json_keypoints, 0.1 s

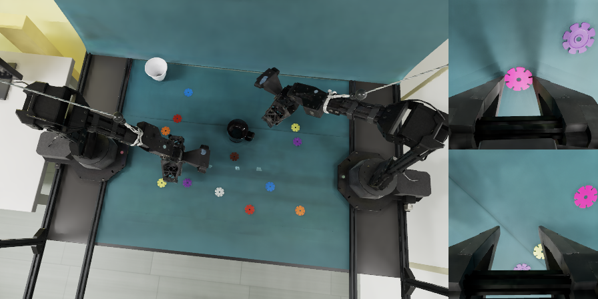R 192 -139 68, 8 8 -99, 75 -66 1, 42. L -12 194 12, 0 -1 -100, -100 1 0, 31. Camera -217 17 1048, 26 2 -97, 11 -99 1
{"right": {"points": [182.1, -149.0, 187.6, 168.6, -118.7, 68.3, 214.8, -159.5, 68.6]}, "left": {"points": [-11.3, 194.4, 132.3, -37.4, 194.0, 12.4, 14.0, 193.4, 12.2]}}

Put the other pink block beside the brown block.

{"right": {"points": [249.6, -164.7, 184.1, 230.0, -140.2, 64.1, 275.8, -182.1, 64.2]}, "left": {"points": [-12.7, 195.3, 129.3, -36.4, 195.9, 9.4, 10.2, 195.4, 9.2]}}
